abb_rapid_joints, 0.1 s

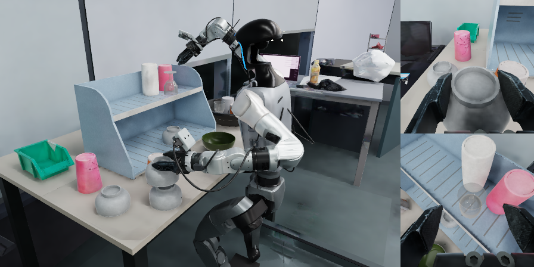R joints -124 -51 64 43 62 74 44, 401 -94 344, 59 49 -65, 64 -77 0, 76. L joints 51 21 44 -34 -49 3 -23, 157 340 138, 98 15 -16, 16 -99 0, 56. Camera -343 922 528, 49 -78 -37, -85 -53 0
T_ROB_R: MoveAbsJ [-124.2,-51.4,63.6,43.4,62.1,73.8,43.6], vmax, fine, tool0;
T_ROB_R: g_MoveTo 75.9;
T_ROB_L: MoveAbsJ [50.6,20.7,43.7,-33.9,-49.0,3.1,-22.8], vmax, fine, tool0;
T_ROB_L: g_MoveTo 55.6;

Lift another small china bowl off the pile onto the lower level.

T_ROB_R: g_MoveTo 76.0;
T_ROB_L: MoveAbsJ [50.7,20.6,44.0,-34.0,-49.3,2.8,-23.0], vmax, fine, tool0;
T_ROB_L: g_MoveTo 37.9;
